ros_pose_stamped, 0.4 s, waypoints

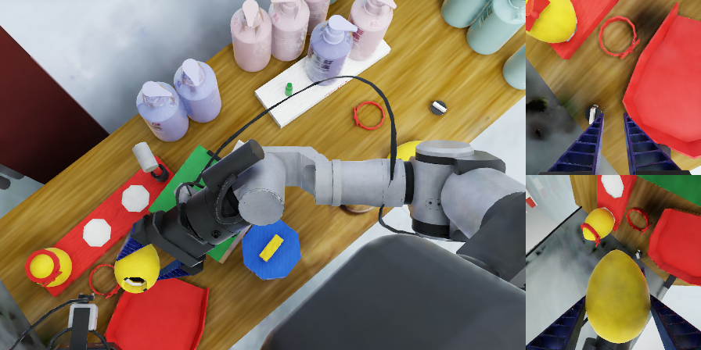R 345 130 189, 26 80 -53, -75 -18 -64, 76. L 315 299 77, 34 -8 -94, -66 -72 -18, 27. Camera 173 -1 1135, 15 -14 -98, -68 -73 0
right_pose: {position: {x: 0.3453, y: 0.1303, z: 0.1890}, orientation: {x: -0.763, y: 0.430, z: 0.095, w: 0.474}}
right_gripper: {position: 0.0758}
left_pose: {position: {x: 0.3150, y: 0.2987, z: 0.0768}, orientation: {x: -0.912, y: 0.370, z: -0.176, w: 0.029}}
left_gripper: {position: 0.0268}

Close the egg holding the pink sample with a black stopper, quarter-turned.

right_pose: {position: {x: 0.3453, y: 0.1302, z: 0.1890}, orientation: {x: -0.763, y: 0.429, z: 0.095, w: 0.475}}
right_gripper: {position: 0.0607}
left_pose: {position: {x: 0.3253, y: 0.3453, z: 0.0678}, orientation: {x: -0.895, y: 0.434, z: -0.045, w: 0.096}}
left_gripper: {position: 0.0277}
